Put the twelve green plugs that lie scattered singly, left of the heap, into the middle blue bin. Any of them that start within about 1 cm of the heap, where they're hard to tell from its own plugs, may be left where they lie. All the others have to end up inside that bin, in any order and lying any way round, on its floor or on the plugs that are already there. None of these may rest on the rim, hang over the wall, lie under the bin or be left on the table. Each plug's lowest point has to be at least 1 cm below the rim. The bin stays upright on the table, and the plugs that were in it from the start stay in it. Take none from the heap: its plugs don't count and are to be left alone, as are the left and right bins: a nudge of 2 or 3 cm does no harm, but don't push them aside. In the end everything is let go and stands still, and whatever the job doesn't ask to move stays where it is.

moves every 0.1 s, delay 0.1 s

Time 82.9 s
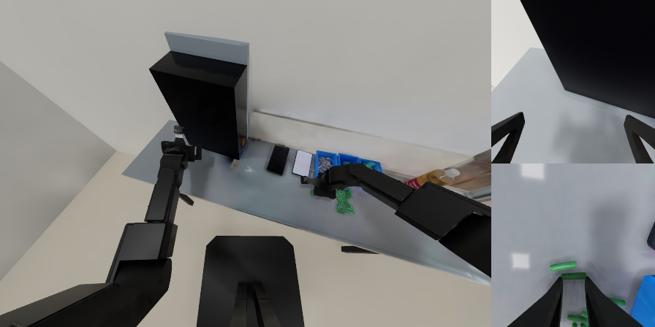C559 R583664308500600502523498597022e624573257 L436629350487553584598518504099e434606233

R507472501500510500490
R517458506506514504490
R542458520508519501490
R566469526505523497490
R567486534504525499490
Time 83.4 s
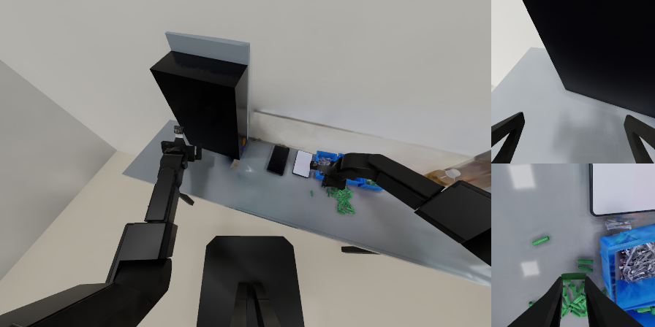C559 R590649315499600507545494589022e629568254 L436629350487553584598518504099e434606233

R569496539504526500490
R567505538504526499490
R561513533503524499490
R539521517501517500490
R519524507500512500490
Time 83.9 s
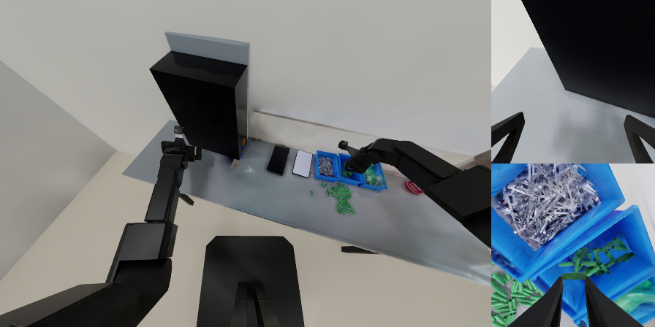C559 R619649332504599514576488564022e629565258 L436629350487553584598518504099e434606233

R508522503498505499490
R505518507498502498490
R504510508
R502507503
R503505497
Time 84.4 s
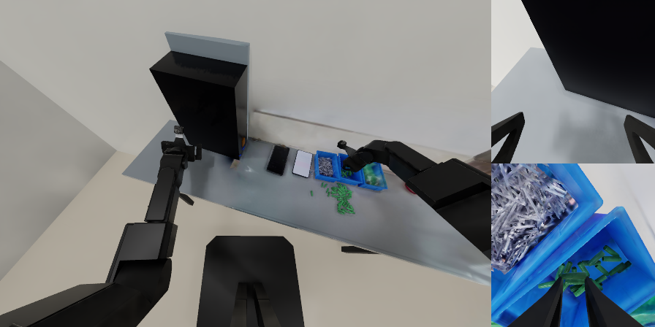C559 R622657337506599514580487558022e624567264 L436629350487553584598518504099e434606233

R502503497
hold
hold
hold
hold
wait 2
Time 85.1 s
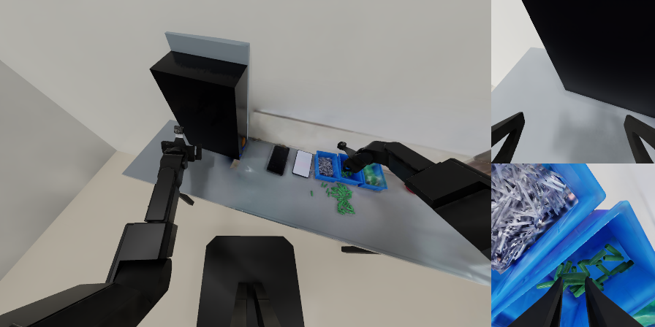C559 R623658336506599513581487558022e623567265 L436629350487553584598518504099e434606233

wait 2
R500500500499499500514
R500501500499499500509
R504494498500503500508
R508488494499505500500
R496478489499509502500
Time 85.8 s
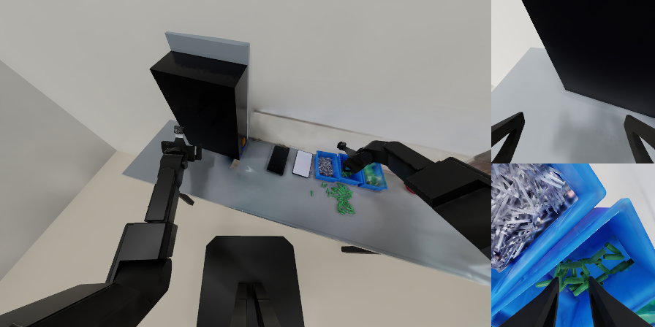C559 R622657336507599512581488558029e624568264 L436629350487553584598518504099e434606233

R488472482499513502500
R469478468499514503494
R451485462499515505494
R434491457499514506500
R431493456499516506500
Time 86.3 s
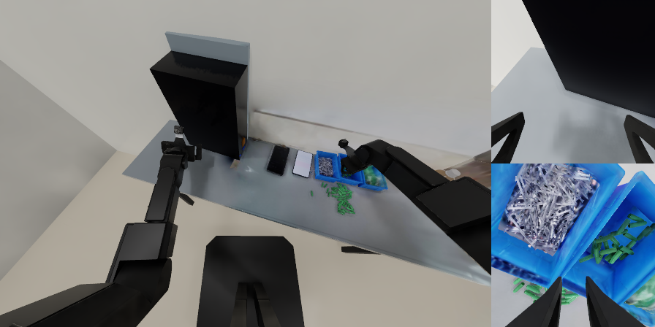C559 R611648325507600506595492531024e626573251 L436629350487553584598518504099e434606233

R427499458499517507500
R427505458498516507500
R442514463498515506500
R455521469498514504500e479521488
R475523480498511502500e487511496
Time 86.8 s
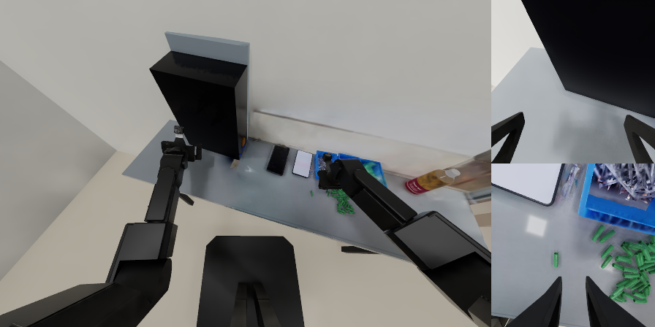C559 R582651308501600502600499498024e617587240 L436629350487553584598518504099e434606233

R487521487497505502500
R496518496497503501500
R503519502497502499500
R505514502498501498500
R502507504e501496512
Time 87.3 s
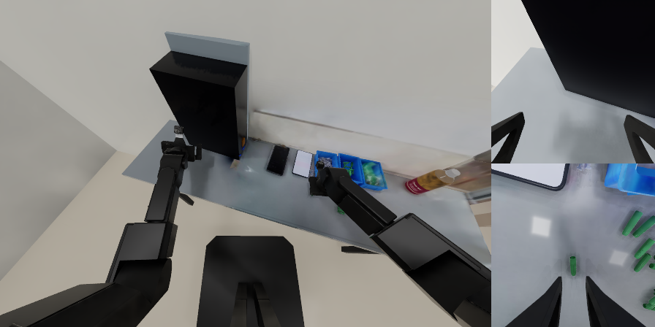C559 R578660305501600499600499491024e612590240 L436629350487553584598518504099e434606233

R500502502e504495508
R504500499
R506500498
R506499499
R506499499
R506499499
R506499499
R506499499
R506499499
R506499499
R505500499
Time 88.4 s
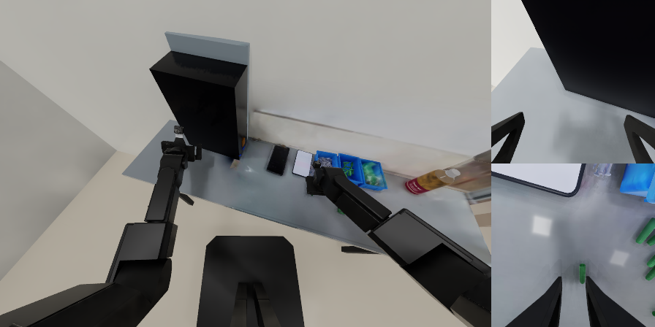C559 R576661306500600499600500491023e611590243 L436629350487553584598518504099e434606233

R503500499
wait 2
R503502499
R505504500
R505508500499499500500
R503510499499498500500
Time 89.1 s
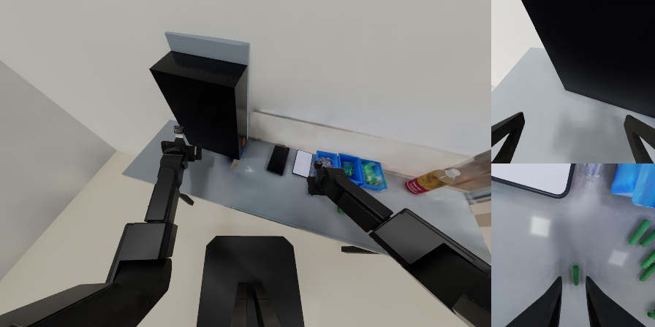C559 R577662306501600499600499492023e612590243 L436629350487553584598518504099e434606233

R502507500
R500504501e503496505
R498502501500499501477e503496505
R498502501500498500476
R500502499500500500489
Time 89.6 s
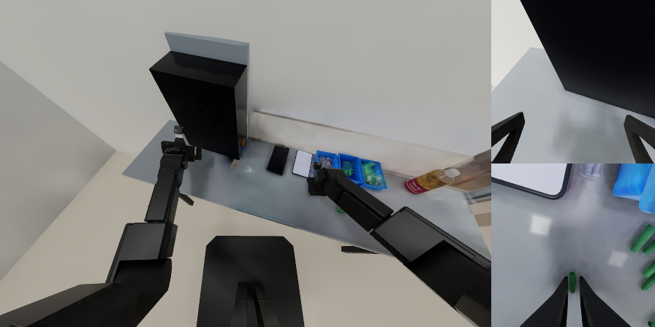C559 R578664307500600499600500494008e613589244 L436629350487553584598518504099e434606233

R500502499
R500502499
R500502499
R504495498500501499496
R508488497
R512474501501502499496
R512462506503503499496
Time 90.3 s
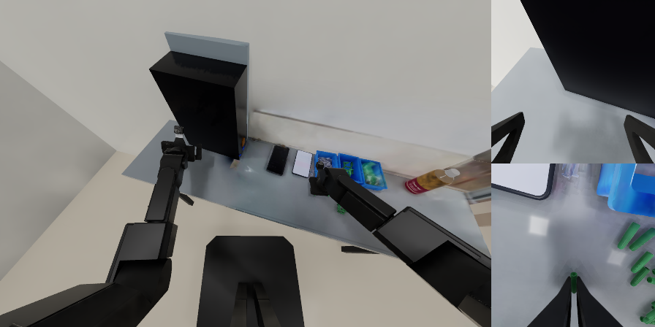C559 R581662306502600498600498491004e615587244 L436629350487553584598518504099e434606233

R523459517506503501496
R536461524507502501496
R556470528506505500496e528469504
R564476533507507499496e525469507
R571485533506507497496
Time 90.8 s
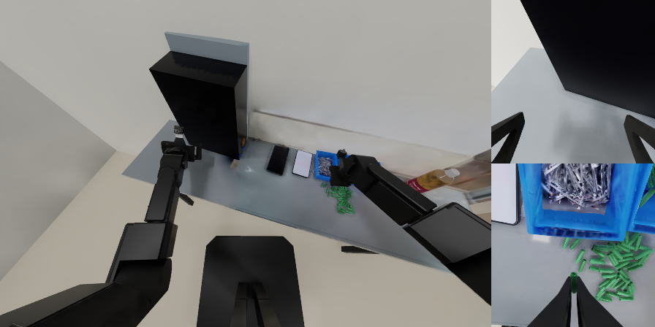C559 R598647314501600505599499485004e625578243 L436629350487553584598518504099e434606233

R568493527504508499496
R552511521503508499496
R537523518503507500496
R516528507501505502496
R501527502500504502496
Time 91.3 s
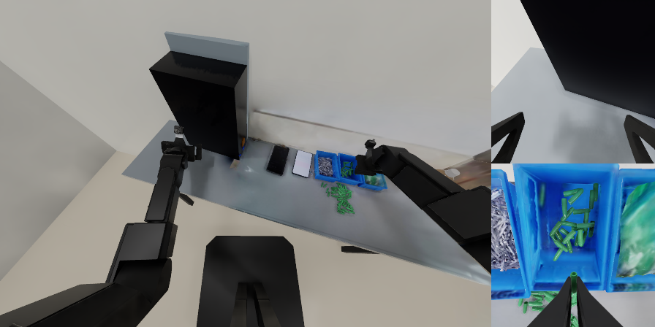C559 R626649325506599513597497476004e629571247 L436629350487553584598518504099e434606233

R490523506499501502496
R490519512499499500496
R493511513
R492508509
R491506503
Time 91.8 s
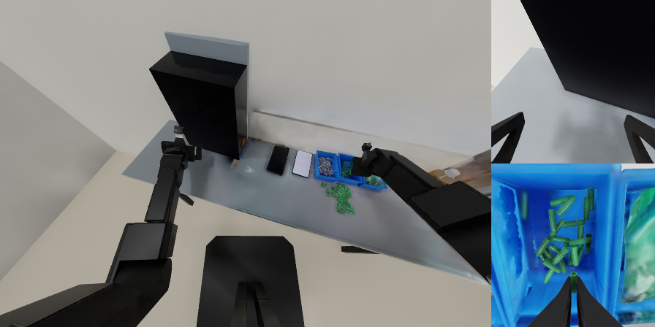C559 R627656328507599513596497473004e625574252 L436629350487553584598518504099e434606233

R489504503
R488502504
R488502504
R488502504
R490502504
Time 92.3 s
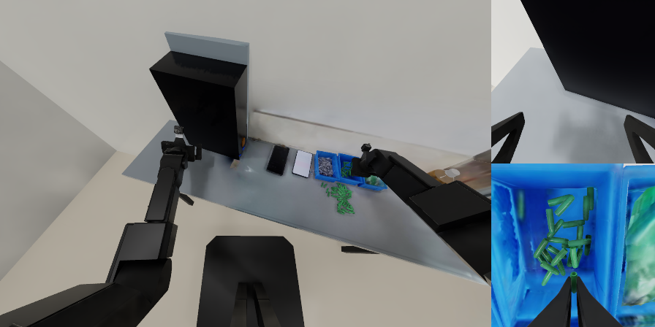C559 R627657328507599512596497473004e625574252 L436629350487553584598518504099e434606233

R495500502
hold
hold
hold
R499500500500500500514
R500500500500500500509
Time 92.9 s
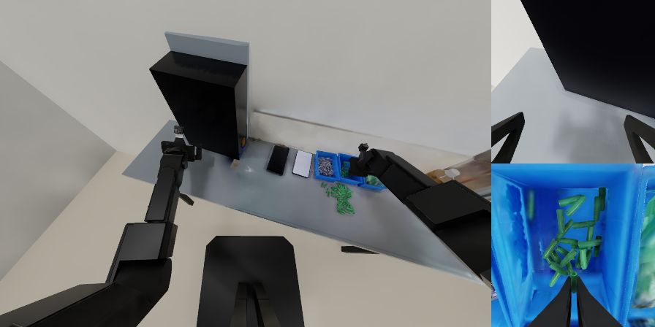C559 R625658329506599513596497474005e624575253 L436629350487553584598518504099e434606233

R503489498499502500507
R506479496498504500500
R489469486499505502500
R479464472498507502500
R455480454497505504500
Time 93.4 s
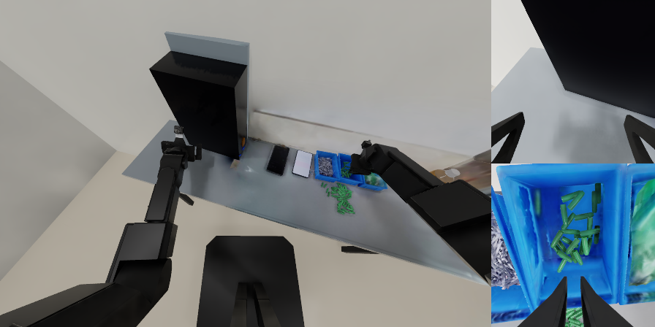C559 R622650326506599509594497466013e625575251 L436629350487553584598518504099e434606233

R436498446496505505500
R434512446496505506500
R437520453497505506500
R457526467497504505500
R477528481497502503500
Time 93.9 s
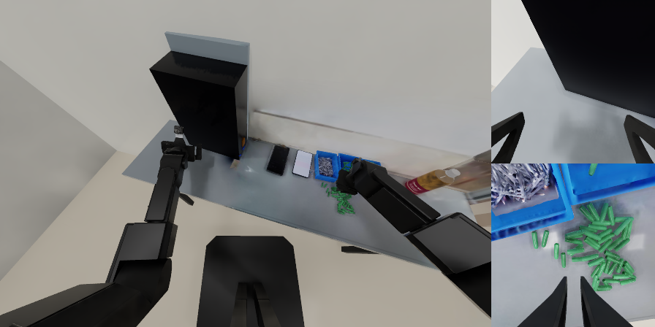C559 R599652304501600502588500453013e623581238 L436629350487553584598518504099e434606233

R495523495497502500500
R502521501497502499500
R503515502497501499500
R502507506
R501502504
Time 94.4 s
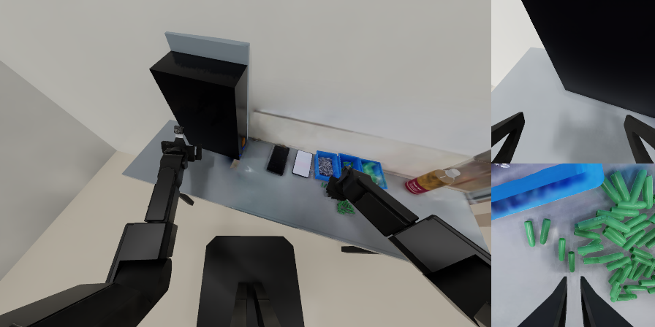C559 R596661303501600499588499452013e618586237 L436629350487553584598518504099e434606233

R499502500
R498502499
R499502499
R499502499
hold
hold
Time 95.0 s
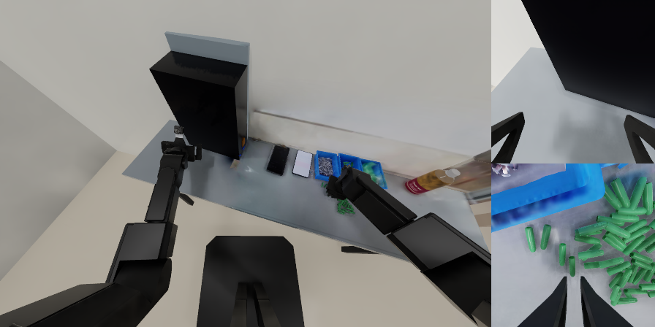C559 R596661303501600498588498452013e618586238 L436629350487553584598518504099e434606233

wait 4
R500502501500498500500
R500504501
R500506501500496500500
R500508501501494501500
R501507500500496500500
R502504498
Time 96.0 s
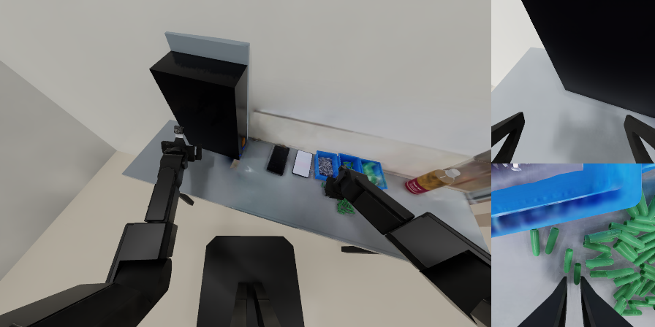C559 R595664304500600499591499458013e618586239 L436629350487553584598518504099e434606233

R501501499500499500487
R501501499500499500487
R502501498500501500495
R502501498499501500495
R502501498499500500495
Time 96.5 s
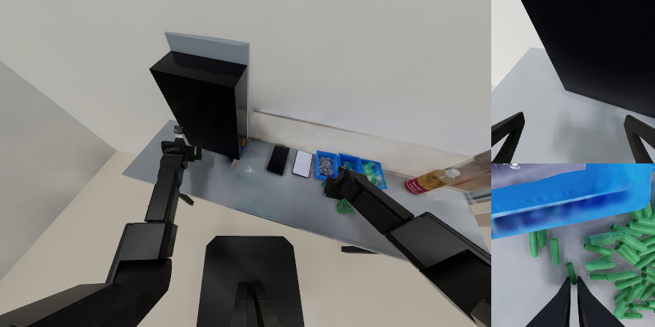C559 R595664304500600499591500460006e618586239 L436629350487553584598518504099e434606233

R502496498499504499495
R502490498500507499495
R502486498502501499495
R503485497505495499495
R515467505509498497495
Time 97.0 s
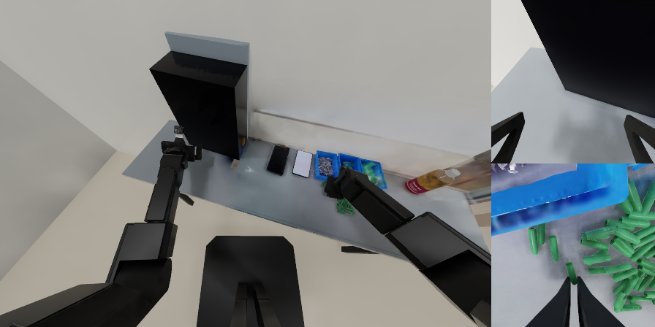C559 R594662304501600500590500456006e618586239 L436629350487553584598518504099e434606233

R528452508511502494495
R549455536516504493495
R559469557519503494495
R562493558517506495495
R563504555515508495495
